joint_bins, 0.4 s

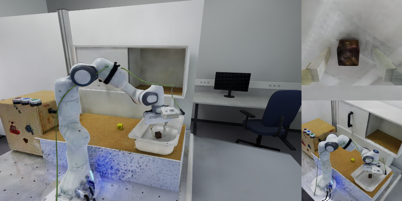R joints -28 0 -21 -128 -11 127 -33, 316 -409 27, -12 -8 -99, 60 -80 0, 78. Camera -616 -633 561, 92 28 -29, 29 -96 0

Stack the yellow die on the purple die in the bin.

129 123 129 133 127 118 130 250
